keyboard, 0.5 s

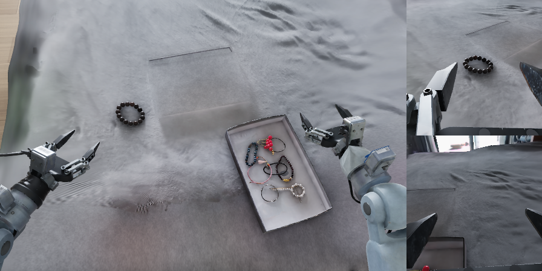R 329 693 401, -26 27 93, 96 0 27, 101. L -267 694 305, 43 28 86, 90 -4 -43, 73. Camera 850, 3 91 42, 100 -4 0

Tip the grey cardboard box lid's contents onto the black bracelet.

L> d132 f5 w46 k2 e8 x26
